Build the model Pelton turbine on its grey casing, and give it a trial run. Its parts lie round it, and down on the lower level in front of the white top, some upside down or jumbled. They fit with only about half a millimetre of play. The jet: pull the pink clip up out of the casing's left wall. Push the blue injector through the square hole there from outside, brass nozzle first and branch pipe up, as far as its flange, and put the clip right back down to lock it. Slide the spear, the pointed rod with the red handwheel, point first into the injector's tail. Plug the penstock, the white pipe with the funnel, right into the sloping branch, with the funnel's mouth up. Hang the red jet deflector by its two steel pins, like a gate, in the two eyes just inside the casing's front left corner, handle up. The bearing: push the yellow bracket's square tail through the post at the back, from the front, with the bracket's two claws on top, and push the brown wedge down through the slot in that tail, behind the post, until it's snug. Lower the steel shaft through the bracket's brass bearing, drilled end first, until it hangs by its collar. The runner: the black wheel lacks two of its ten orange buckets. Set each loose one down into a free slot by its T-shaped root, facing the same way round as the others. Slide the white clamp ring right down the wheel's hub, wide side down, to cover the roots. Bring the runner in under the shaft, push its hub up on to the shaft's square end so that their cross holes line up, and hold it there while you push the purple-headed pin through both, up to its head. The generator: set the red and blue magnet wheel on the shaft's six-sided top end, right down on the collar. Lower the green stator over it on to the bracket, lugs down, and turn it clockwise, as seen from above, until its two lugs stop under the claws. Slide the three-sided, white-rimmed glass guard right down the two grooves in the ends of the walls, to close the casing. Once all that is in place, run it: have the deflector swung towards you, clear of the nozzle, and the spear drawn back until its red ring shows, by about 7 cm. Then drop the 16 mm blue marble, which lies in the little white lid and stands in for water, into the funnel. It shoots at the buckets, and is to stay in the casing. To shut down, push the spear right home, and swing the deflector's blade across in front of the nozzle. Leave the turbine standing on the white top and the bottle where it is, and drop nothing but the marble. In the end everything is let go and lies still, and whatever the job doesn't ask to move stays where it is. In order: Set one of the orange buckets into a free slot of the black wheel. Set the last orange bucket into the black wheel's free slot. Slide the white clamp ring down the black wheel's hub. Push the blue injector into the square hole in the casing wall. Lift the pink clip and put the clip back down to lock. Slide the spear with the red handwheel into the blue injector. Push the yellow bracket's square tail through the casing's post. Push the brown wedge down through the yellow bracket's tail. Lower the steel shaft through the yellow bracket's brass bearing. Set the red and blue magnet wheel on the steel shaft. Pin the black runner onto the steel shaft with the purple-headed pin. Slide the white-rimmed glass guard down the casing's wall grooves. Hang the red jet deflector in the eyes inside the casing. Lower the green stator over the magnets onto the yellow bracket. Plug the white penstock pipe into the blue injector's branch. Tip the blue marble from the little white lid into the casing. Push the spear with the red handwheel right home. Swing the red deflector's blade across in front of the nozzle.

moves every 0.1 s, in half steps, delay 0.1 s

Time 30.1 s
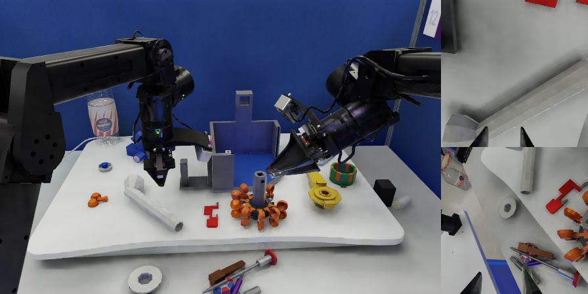C528 R520580371418557495543568560029 L469599397494600507516508402026

R466498506470512494500 L423500515493512520500
R466498506472512494500 L425500514493510520500
R462498504468514492500 L427500514491510519500
R454496505464516492500 L425500516489510519500
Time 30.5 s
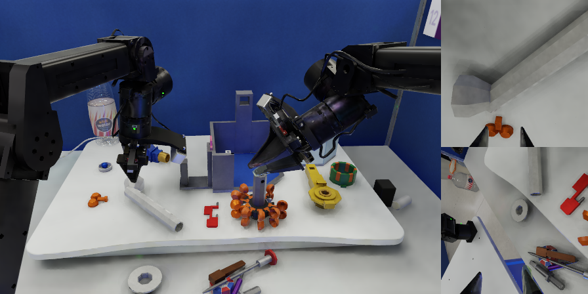C528 R513578372418557489547576544029 L455600400483599503510505401026

R470498504476512493500 L449500507491508513500
R470498504475512490500 L458504503493506510500
R459496508469516490500 L460510506493506510500
R450496505463518490500 L464522506496504508500
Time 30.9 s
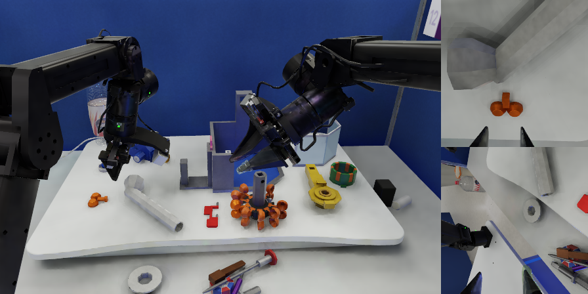C528 R504577373420557483553582523029 L444601403476597499505500400026

R453496507465520488500 L474528500496504506500
R472498506477514491500 L492520502
R478500505481512491500 L500506502
R476500505481512491500
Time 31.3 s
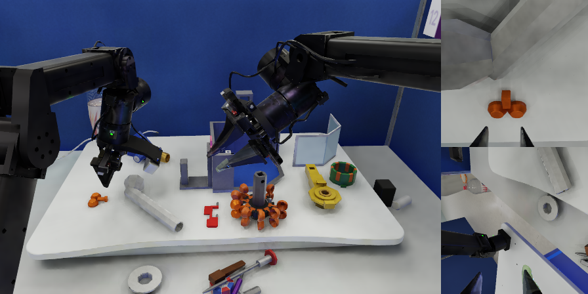C528 R497576374420557480557582505029 L441605403473596497504498400026

R474500502481512491500
R480500503485510491500
R486500503488508491500 L498496500
R488502503490508493500 L498496500
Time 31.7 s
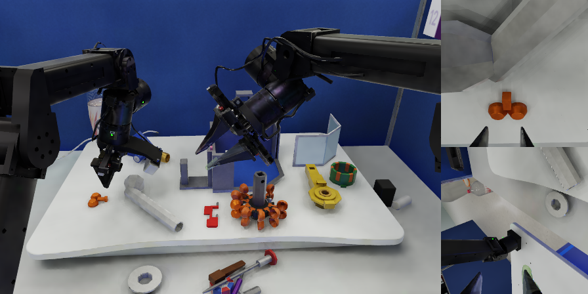C528 R492575375421558478560579493029 L441605403473596497504498400026

R488502501490508493500 L498496500
R486502503490508493500
R486500503490508493500
R492502504494506494500
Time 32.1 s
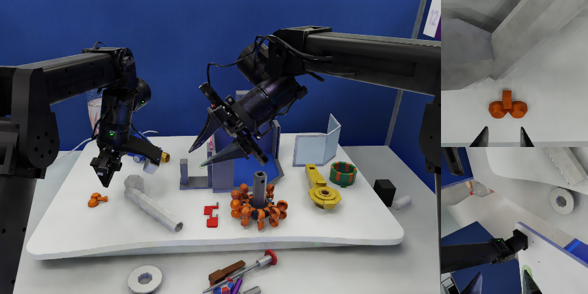C528 R489574375422558476562577484029 L441605403473596497504498400026

R498504502
R502504502
R502504502
R502504502
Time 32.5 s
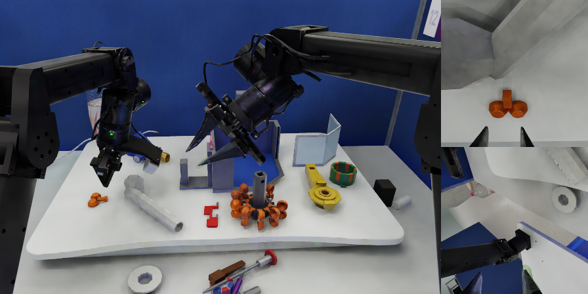C528 R489574375422558476562576483029 L440605403473596497504498400026

R502504502
hold
hold
hold
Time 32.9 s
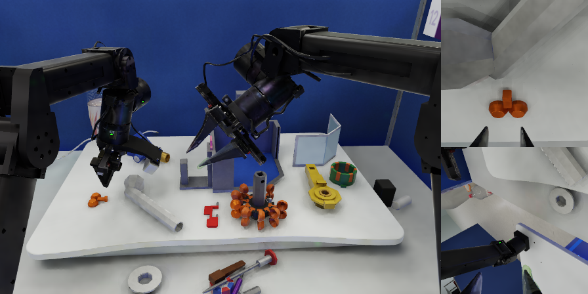C528 R489575375423559477563576483029 L440605403473596497504498400026

hold
L496516500
L492530498
L494526502
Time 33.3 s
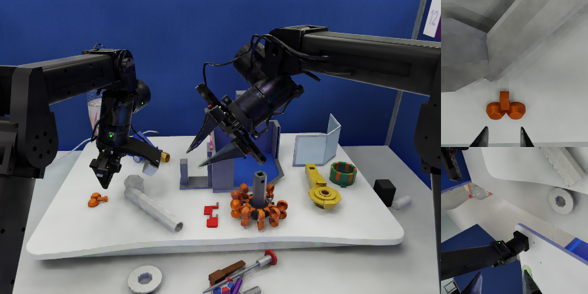C528 R489575375423559477563575483029 L440607402473596497504497400026

L496522506
L498522506
L496520504502498500500
L496518504
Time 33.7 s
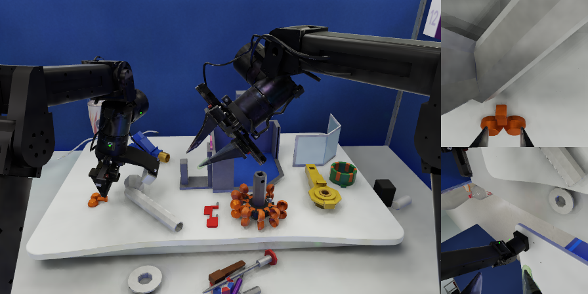C528 R489575375423559477563575483029 L439611402473596497504498400026

L496516504
L496516504
L498510504
L500510504
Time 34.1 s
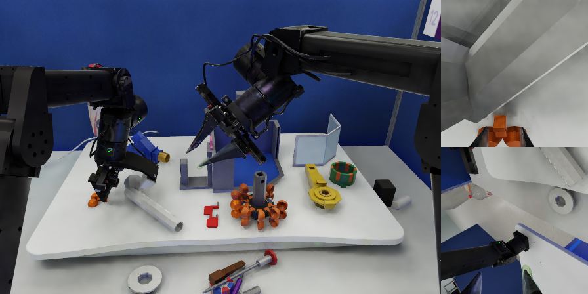C528 R489575375423559477563575483029 L438614402473596497504498400026

L498512504
L498512504
L498508504
L500504502
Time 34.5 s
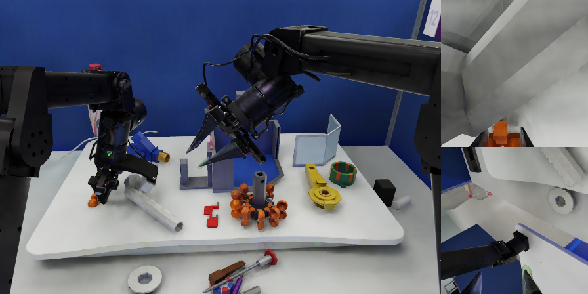C528 R489575375423559477563575483029 L438616402473596497504498400026

hold
hold
hold
hold
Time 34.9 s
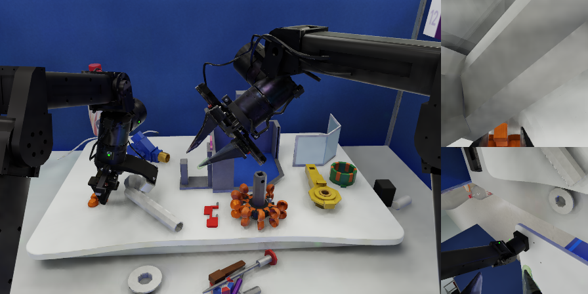C528 R489575375423559477563575483029 L438616402473596497504498400026

L500504502
L500504500
hold
hold
